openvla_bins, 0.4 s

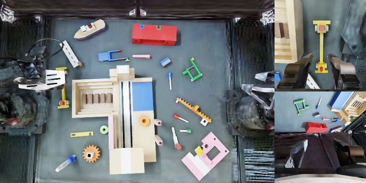R 303 -23 406, -57 -35 75, -81 40 -43, 61. L -315 -19 633, 0 12 99, -99 11 -1, 35. Camera 699, 0 -12 -99

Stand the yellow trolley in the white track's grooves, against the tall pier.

129 128 128 128 128 128 255 127 130 137 128 128 128 142
